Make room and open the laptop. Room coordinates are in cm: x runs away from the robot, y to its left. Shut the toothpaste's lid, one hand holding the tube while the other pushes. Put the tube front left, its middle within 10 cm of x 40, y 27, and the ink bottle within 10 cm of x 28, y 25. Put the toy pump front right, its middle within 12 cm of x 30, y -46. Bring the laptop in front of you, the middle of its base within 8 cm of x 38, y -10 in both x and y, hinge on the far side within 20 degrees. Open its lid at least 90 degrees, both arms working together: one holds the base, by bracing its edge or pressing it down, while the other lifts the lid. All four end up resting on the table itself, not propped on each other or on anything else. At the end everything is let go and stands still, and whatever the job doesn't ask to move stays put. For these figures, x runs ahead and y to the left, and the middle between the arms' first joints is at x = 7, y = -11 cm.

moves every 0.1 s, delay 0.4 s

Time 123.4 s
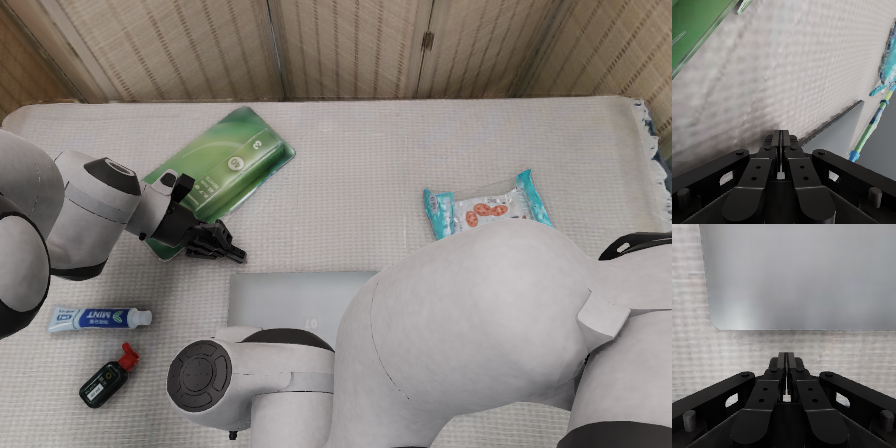C565 R463706261501600496600499502001e543561255 L447711328575563479566425511001e417575273

R493506508 L498498495
R492505510 L498498495
R492505511 L498498495502499499499
R492502510 L498498496
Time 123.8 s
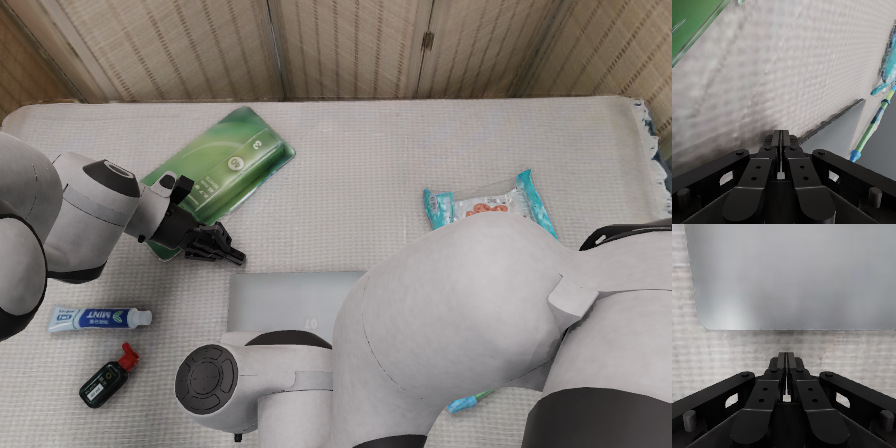C565 R463710260501600495600499502001e541563257 L447711327575563479566426511001e417574272

R493500508 L499498497
R493498507 L500498499
R493497507 L501498501
R493497508 L501498502
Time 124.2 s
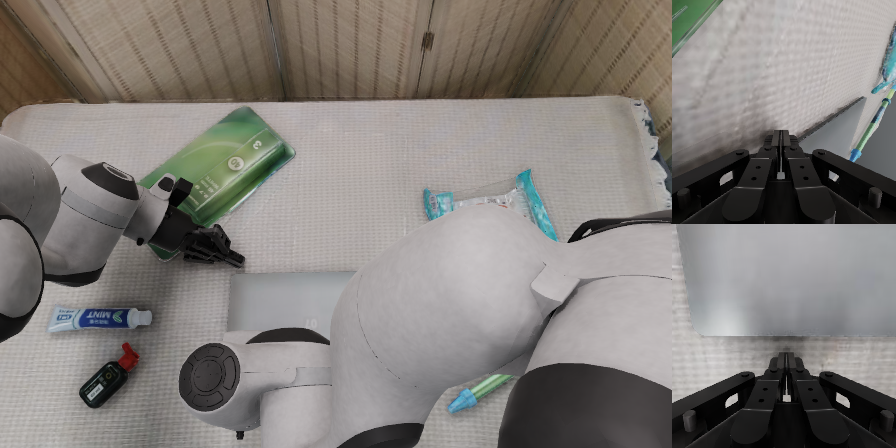C565 R464712260501600495600499502001e540565259 L447711326575563479566426511001e417573272

R493497508 L501498502
R494498506 L501499502
R496498505 L501499502
R496499504
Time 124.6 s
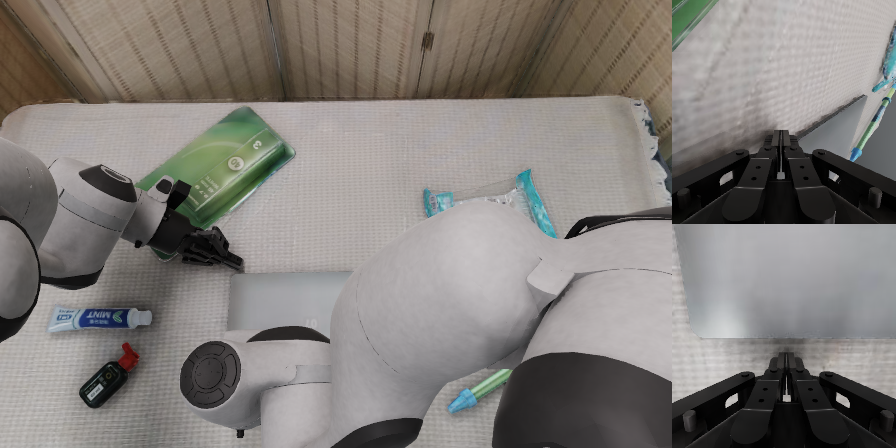C565 R463713261501600495600499502001e540565260 L446711325575563479566426511001e417573271

R496499504
R496499504
R496498504
R497498504
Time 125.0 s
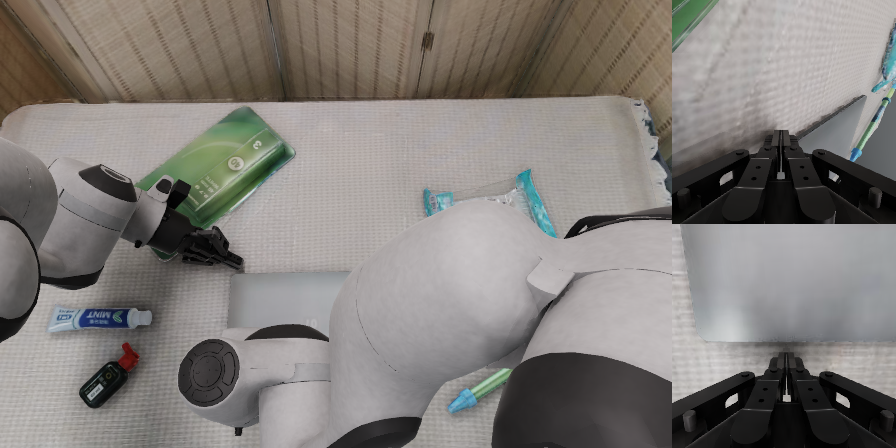C565 R463712262501600495600499502001e540565260 L446711325575563479566425511001e417573271

R497499504
R498499503
R498499503
R498499503
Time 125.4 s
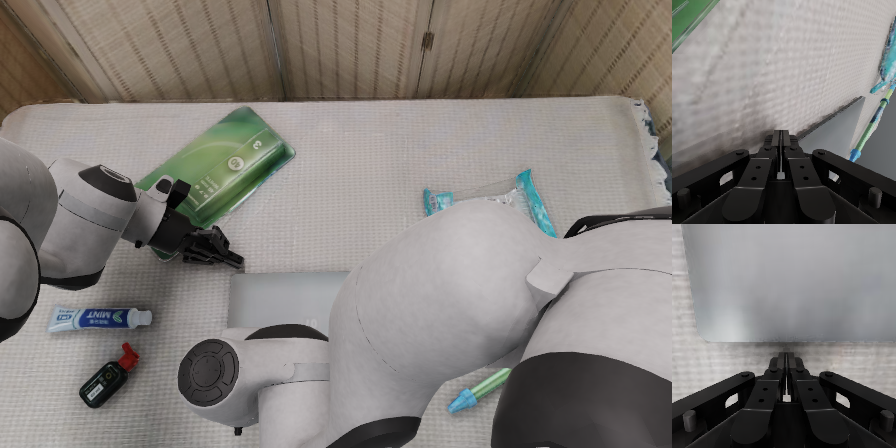C565 R462712262501600495600500502001e540566260 L446710326575563480565425510001e417573271

R498499503
R498499503
R499499502
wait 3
R500500503 L501501497
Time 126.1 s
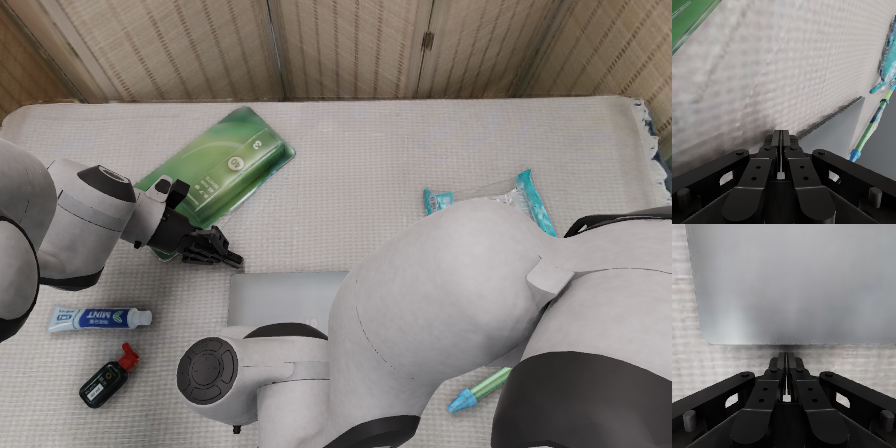C565 R462712262500600495600500502001e540566260 L446710326575563481565425510001e417573271

R500500505 L502502495
R500500507 L502502493
R501500508 L502501493
R502500508 L501500494
R503500509501499499499 L500500495
R503500509 L500500494
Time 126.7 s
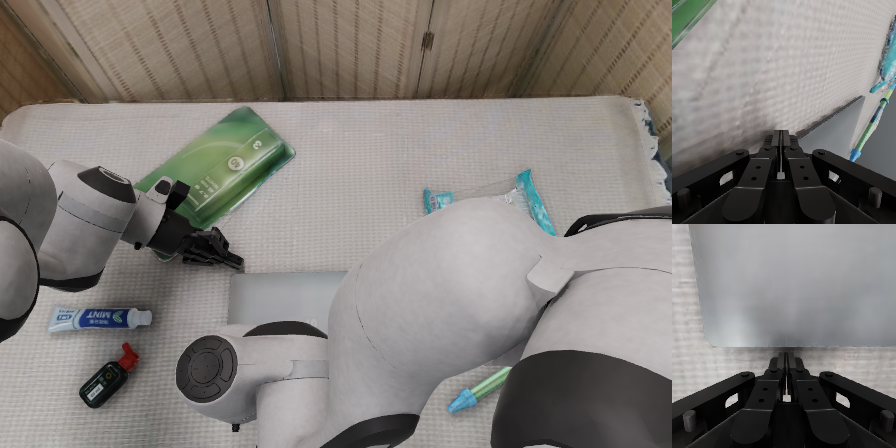C565 R461712263500600496600500502001e540566261 L446711325576563481565425510001e417573271

R503500511502499500499 L501500492
R504499514 L501500490
R504499517503499500499 L501500487
R504497521504499499499 L501500485
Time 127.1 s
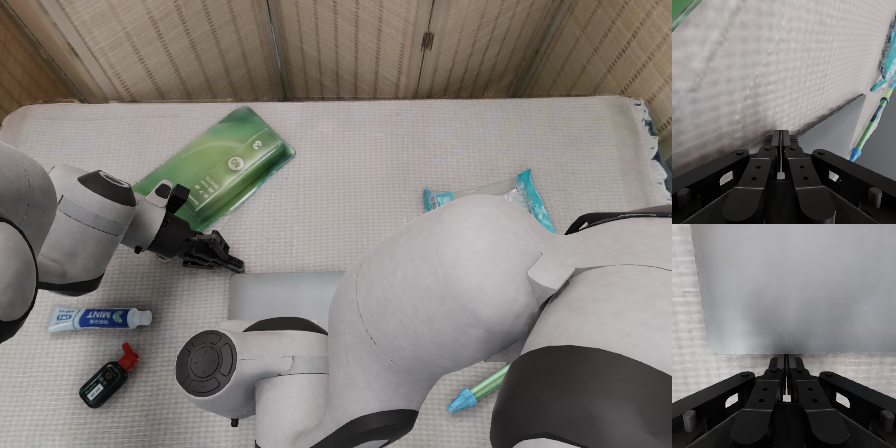C565 R461712265500600496600500501001e540566261 L446711324576563481565425510001e417572270

R504495525505500499499 L501500482
R504492526505500499499 L501500482498502501499
R504488527505500500499 L501500482497503501499
R505484527506500500499 L501500482497503500499
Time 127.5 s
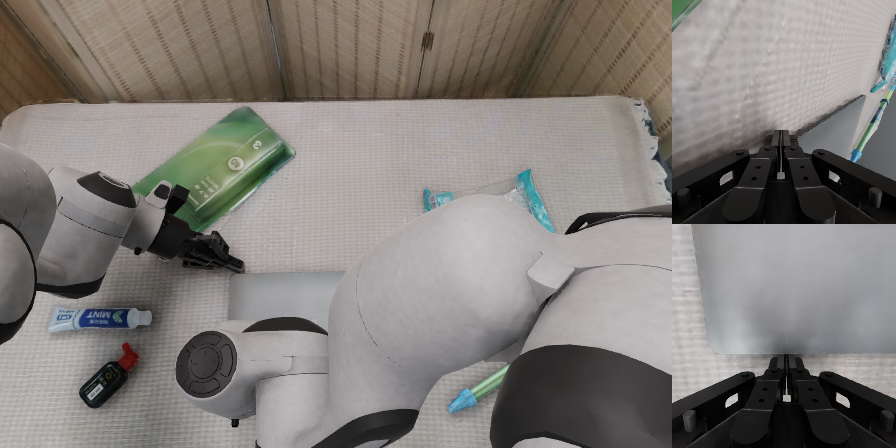C565 R461712265500600496600501501001e540566261 L446711324576563483565425510001e417572270

R507480527507500500499 L501500481497503500499
R507475527513500500499 L501500482497503500499
R508471527518500499499 L501500482497503500499
R508467527525500499499 L501500482497503500499
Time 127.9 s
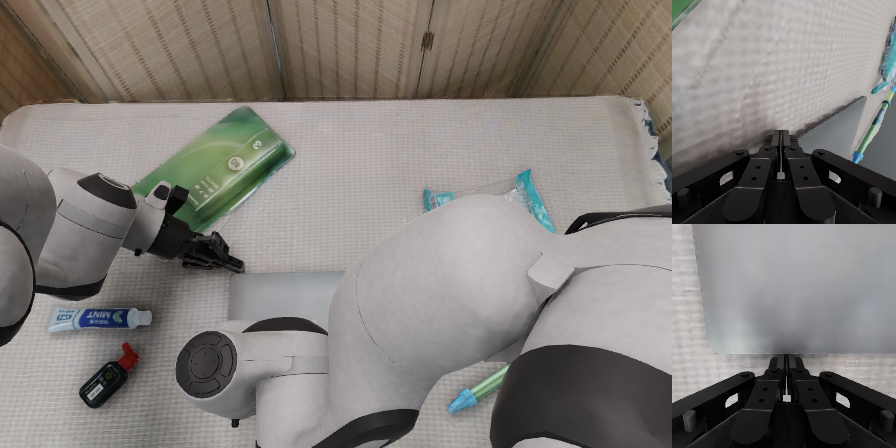C565 R461712265499600496600501502001e540566261 L446711324575564484566425510001e417571270

R509464526530500499499 L501500483497503500499
R509461526532500499499 L501500484497503500499
R509458526531500499499 L501500485497503500499
R509455527528500500499 L501500487497503500499
